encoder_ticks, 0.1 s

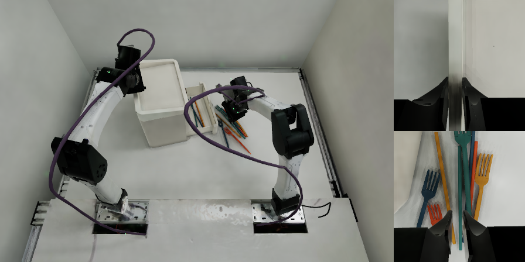R joints 19 115 81 -32 -7 -14, 410 -151 46, 33 23 -91, 57 -82 -1, 11. L joints -14 94 96 -50 -20 -20, 415 254 262, 69 18 -70, 25 -97 0, 15. Camera -175 12 950, 50 0 -87, 1 -100 0
2267,3354,2970,1684,1967,1888,11,1889,3114,3140,1476,1816,1819,15

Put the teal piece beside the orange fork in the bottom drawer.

2266,3364,2958,1703,1968,1888,11,1890,3127,3148,1466,1820,1813,0
